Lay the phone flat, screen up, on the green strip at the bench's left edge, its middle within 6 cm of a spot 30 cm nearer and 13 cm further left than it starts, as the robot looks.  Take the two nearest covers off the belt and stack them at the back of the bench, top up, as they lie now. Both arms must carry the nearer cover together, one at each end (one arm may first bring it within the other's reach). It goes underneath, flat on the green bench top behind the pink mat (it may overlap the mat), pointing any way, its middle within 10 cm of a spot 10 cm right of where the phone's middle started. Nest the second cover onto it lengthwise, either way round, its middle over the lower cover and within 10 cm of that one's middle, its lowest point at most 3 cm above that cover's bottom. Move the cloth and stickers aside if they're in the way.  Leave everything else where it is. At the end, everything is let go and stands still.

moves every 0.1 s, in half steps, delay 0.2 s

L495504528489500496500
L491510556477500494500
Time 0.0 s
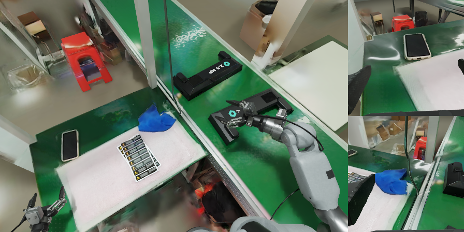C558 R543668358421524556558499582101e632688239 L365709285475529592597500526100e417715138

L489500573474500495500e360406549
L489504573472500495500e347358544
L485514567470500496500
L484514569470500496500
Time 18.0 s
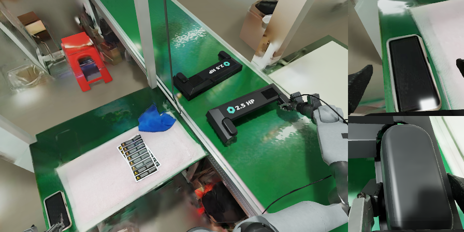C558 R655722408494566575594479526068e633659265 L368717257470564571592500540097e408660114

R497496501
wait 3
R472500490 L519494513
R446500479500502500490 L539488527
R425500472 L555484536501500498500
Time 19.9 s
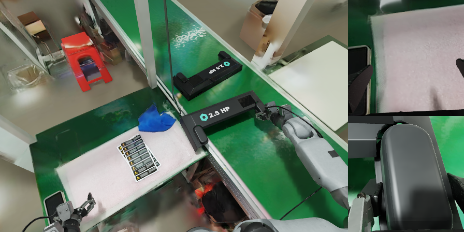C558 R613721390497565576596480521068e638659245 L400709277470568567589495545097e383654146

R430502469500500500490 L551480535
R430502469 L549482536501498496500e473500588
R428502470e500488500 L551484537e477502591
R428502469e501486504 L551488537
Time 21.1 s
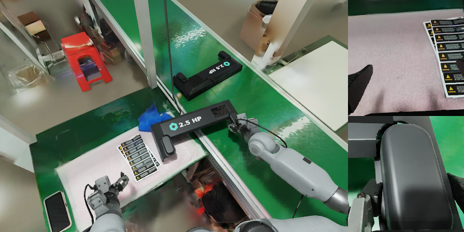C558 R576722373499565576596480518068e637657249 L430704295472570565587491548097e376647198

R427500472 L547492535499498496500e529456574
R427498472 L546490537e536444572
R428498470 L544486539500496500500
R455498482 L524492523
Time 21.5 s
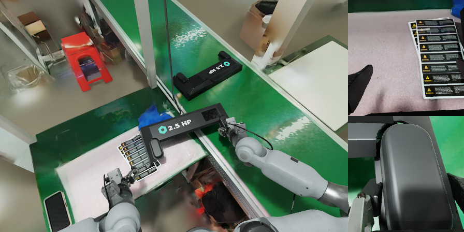C558 R563722368500566575596480517068e636657256 L440703302473571564587489549097e381641213

R460498486 L520492522
R465498486503502499490 L522494521501496498500e529448527
R455498482 L528494523e535436527
R470500488 L507488517
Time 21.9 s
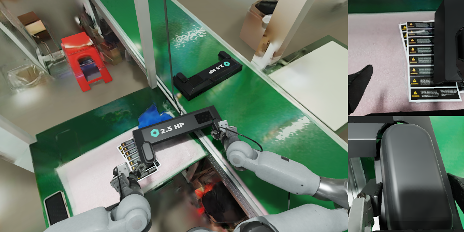C558 R554722364501565576597480517068e634657263 L447703306473573563586488550097e387635222

R479500493 L504494512
R481498493 L509496512e519462507
R475498491 L511496510501498498500e523456506
R481498493 L504490512
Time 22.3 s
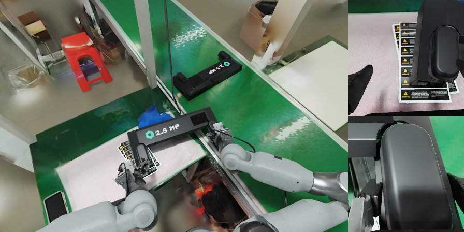C558 R548722361500566576596480517068e632657269 L450703308473573563586489550097e392627226

R485498495500502500490 L505494510
R491498497 L504496508
R487496500 L504496508e512478502
R488496498 L506496508e516476503
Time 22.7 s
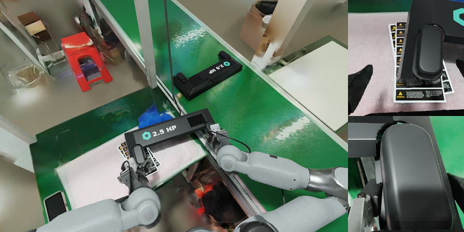C558 R546722360501566575597480517068e631657272 L451702309472572563586489550097e394623228

R486496497 L505492510
R492498497 L502496507
R496498501 L499496504
L499496504
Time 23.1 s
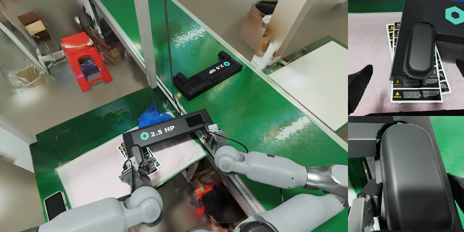C558 R544722360501566575597480516068e630657274 L453702310472572563586489551097e396621229

L499496504
L499496504
L497496503
L497496503
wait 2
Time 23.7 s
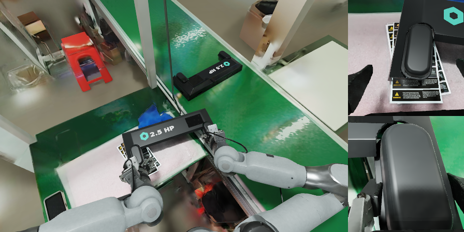C558 R544722360501566575597480516068e630657275 L453702310472572563585489551097e396621229

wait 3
L495520513501498498500
L491542526
L488560530
L488562530498498499500
L488554528
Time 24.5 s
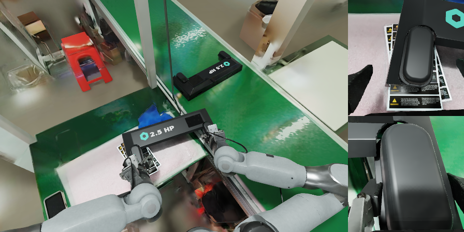C558 R544722360501566575597480516068e630657275 L451707315472572564585487551097e396624231

L487546525
L490536522
L491532520
L494526517
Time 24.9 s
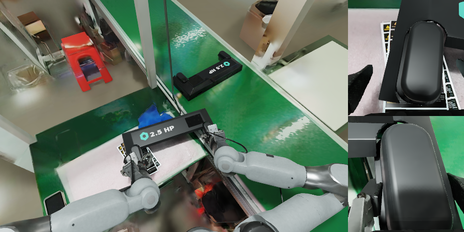C558 R544722360501566575597480516068e630657275 L449716321472572563584487552097e397628235

L493524513
L497518509
L498514506
L501508503500500500460
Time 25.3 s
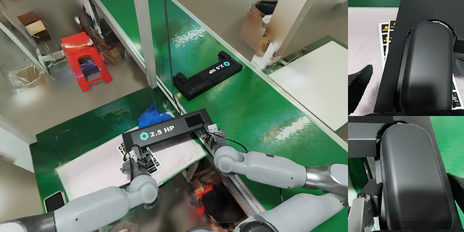C558 R544722360501566575597480516068e630657275 L447719324472572563584487553097e397631236

L502504501500500500460
L503504499500500500460
L503504499499502502460
L503504499499502502460
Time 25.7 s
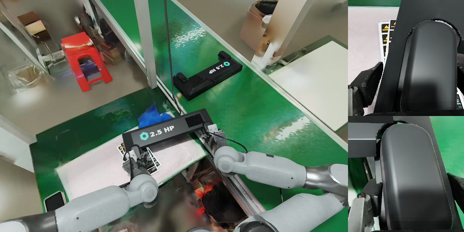C558 R544722360501566576597480516068e630657275 L447720324472572563584487553075e397631236

L503504499500500500460
R472500488 L475502487
R445498476 L447502475
R433500472 L437502467498500499490
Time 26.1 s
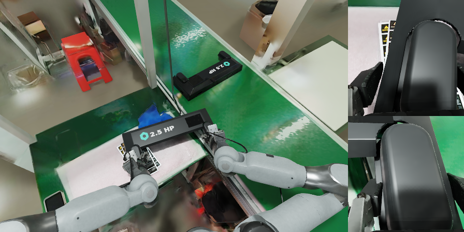C558 R543722359501565576597480516068e628657278 L445720324472572564584487553075e395631234

R434500471 L438502470
R432500470 L435502469
R434500471 L437502467498500499490e457514428
R433500472498498499490 L437502467e461520425
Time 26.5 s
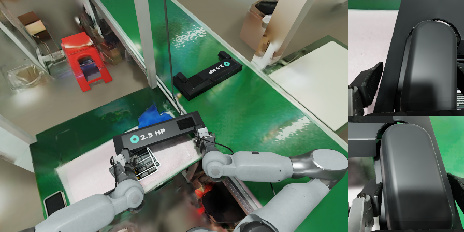C558 R530721354502565576597480516068e618655292 L432720318472572564584487552075e388631222

R431498472 L435504469498500499490
R435496475e391384576 L438502472
R435488479e379376561 L440498473498500499490
R431490480501498498490 L436498471
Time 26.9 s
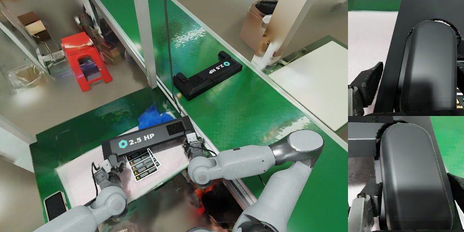C558 R517722347502567574597480516068e601647307 L419720312472573562584488552075e381634207

R433492481 L437500474e479524421
R431494493e394438524 L436500484e484528431
R428494507e397446517 L435502492
R429494515 L437500499
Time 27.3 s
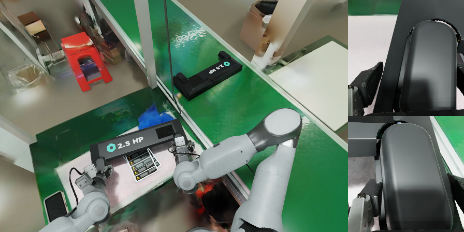C558 R504722342502568574597480516068e580631316 L406720308472573562584488553075e377636193

R434496526502496501490 L440498509500498500490
R433498534e437468499 L441498517500496500490
R436498537e432460493 L441498522
R434492543502498501490 L443498524501496498490e496518494
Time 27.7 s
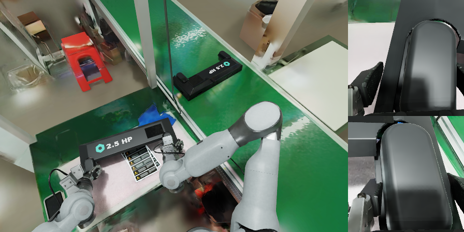C558 R490722345501568573596479518068e564624318 L393720309471574561584488554074e376639186

R434494543502496501490 L443498524e497520497
R437496540e450488497 L445500523500496500490
R436498539499498502490e448488497 L443500523
R434496543502498501490 L442498526502496501490
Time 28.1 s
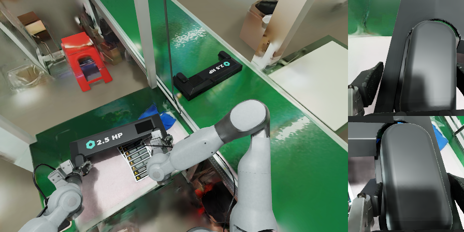C558 R476721353499567574596479521068e551620317 L380720313470574560582488556074e376640185

R437496541502498501490 L445498525
R438500538500498500490 L445502523500496500490
R437500541 L443500524
R439498540499498502490 L445500525500498500490e498516512
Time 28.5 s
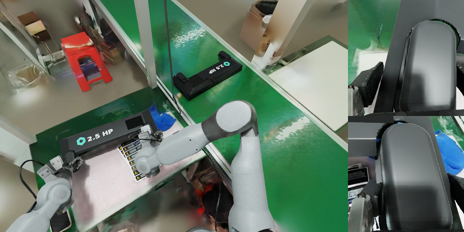C558 R465721359497567574595479523068e543620317 L370720317468573560581488558074e375641187

R439498540 L445500525500496500490e497520514
R439498542500498500490 L445502525
R437498540e466536507 L443500523500496500490
R437498540501498503490e469542510 L443498524
